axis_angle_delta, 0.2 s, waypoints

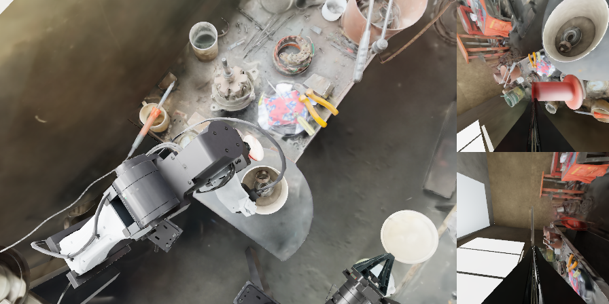R 309 -270 315, 99 -13 8, 7 -10 -99, 3. L 312 111 407, 59 -27 -76, -68 34 -65, 2. Camera 240 96 982, 8 6 -99, 59 -81 0

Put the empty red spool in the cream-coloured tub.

right position: 0.0 0.0 0.0; gripper: 0.0
left position: -0.3 -3.6 -0.1; rotation: -0.12 0.37 -0.92 3.0; gripper: 0.0
